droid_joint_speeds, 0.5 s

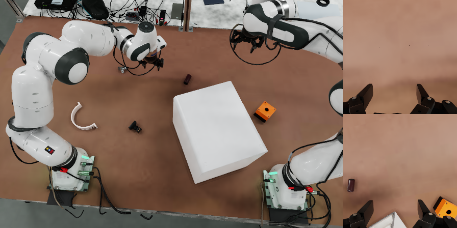R joints 17 8 9 -104 -2 112 36, 543 -272 305, 2 0 -100, -17 -99 0, 78. L joints -29 31 -4 -108 11 144 -35, 568 190 79, 13 0 -99, -9 -100 -2, 77. Camera -229 21 1134, 43 3 -90, 8 -100 1

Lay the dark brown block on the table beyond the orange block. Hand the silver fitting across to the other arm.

[0.10, 0.19, 0.04, 0.05, -0.03, 0.13, 0.19, 0.27, 0.09, -0.07, 0.05, -0.14, -0.01, 0.07, 0.02, 0.02]
